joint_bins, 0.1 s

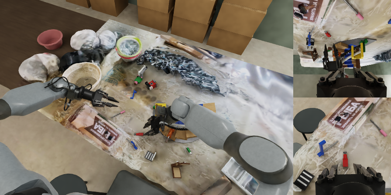R joints 38 77 -99 75 62 -4 -50, 439 120 52, -25 46 -85, 88 47 -1, 41. L joints 130 15 -65 -80 101 28 -62, 470 297 166, 28 -89 -36, 95 30 0, 25. Camera 135 -39 949, 47 23 -85, 44 -90 0

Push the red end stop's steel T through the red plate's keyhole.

128 128 128 128 128 128 128 120 128 128 128 128 128 128 128 72
